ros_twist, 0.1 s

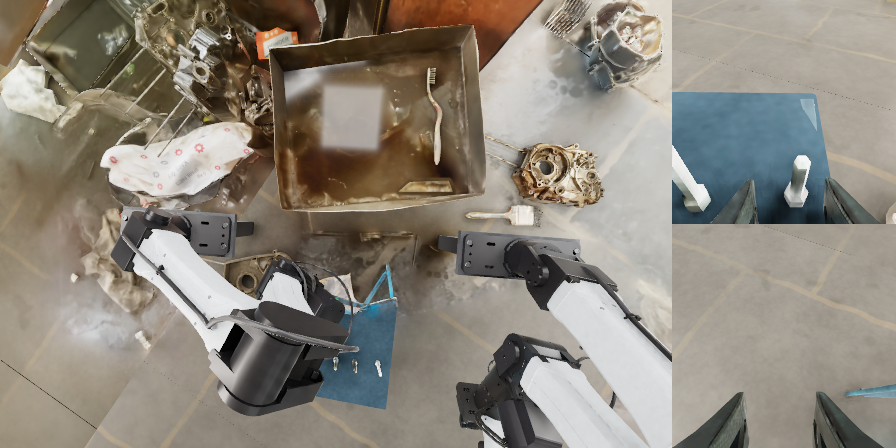R -335 -277 347, -81 3 -59, 3 100 0, 34. L -262 91 268, -94 8 -34, 7 100 2, 34. Camera 39 5 933, -1 3 -100, 7 -100 -3

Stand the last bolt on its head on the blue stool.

right_twist: {linear: {x: 0.000, y: 0.000, z: 0.000}, angular: {x: 0.00, y: 0.00, z: 0.00}}
right_gripper: {position: 0.035}
left_twist: {linear: {x: 0.029, y: -0.001, z: 0.007}, angular: {x: 0.08, y: -0.02, z: 0.10}}
left_gripper: {position: 0.035}
